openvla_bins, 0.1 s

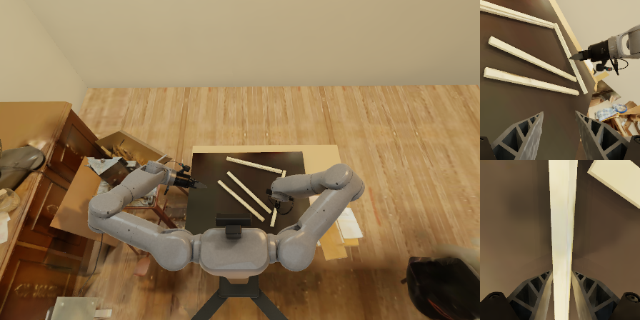R 208 198 1380, 7 26 96, -96 -24 13, 17. L -178 135 1270, 86 29 41, 40 10 -91, 33. Camera 1392, -1 -48 -88

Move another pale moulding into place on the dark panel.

128 129 129 128 128 128 0 128 128 128 128 128 128 109
